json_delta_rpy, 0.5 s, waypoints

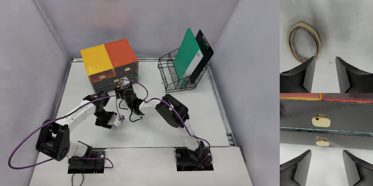R 421 120 100, 89 42 -17, 43 -90 1, 63. L 183 203 69, -13 -30 -94, -94 34 3, 38. Camera -162 9 970, 53 -1 -85, -2 -100 0

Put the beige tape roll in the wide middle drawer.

{"right": {"position": {"x": -1.7, "y": -1.6, "z": 7.6}, "rotation": {"roll": 1.0, "pitch": -0.4, "yaw": 0.0}, "grip": 0.68}, "left": {"position": {"x": 6.9, "y": -5.2, "z": 0.5}, "rotation": {"roll": -0.5, "pitch": -0.8, "yaw": -0.1}}}
